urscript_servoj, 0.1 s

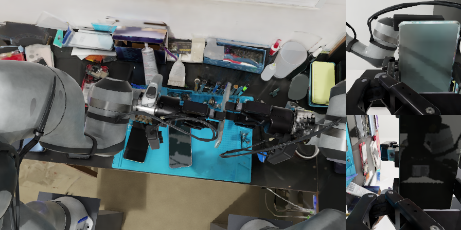R joints 48 -6 -67 -161 76 90 -67, 334 -135 240, 10 99 -1, 0 1 100, 74. L joints -26 5 -3 -152 -111 99 69, 300 -128 243, -11 -99 1, 0 -1 -100, 80. Camera 81 -28 961, 30 3 -95, 11 -99 0
servoj([0.8388, -0.0966, -1.1674, -2.8077, 1.3247, 1.5793, -1.1741]) # right
rq_move(40) # right
servoj([-0.4484, 0.0791, -0.0563, -2.6498, -1.9336, 1.7218, 1.2084]) # left
rq_move(21) # left

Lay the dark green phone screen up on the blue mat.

servoj([0.8334, -0.1085, -1.1625, -2.8088, 1.3174, 1.5872, -1.1679]) # right
rq_move(102) # right
servoj([-0.4112, 0.0676, -0.0197, -2.6761, -1.8676, 1.6872, 1.2111]) # left
rq_move(1) # left
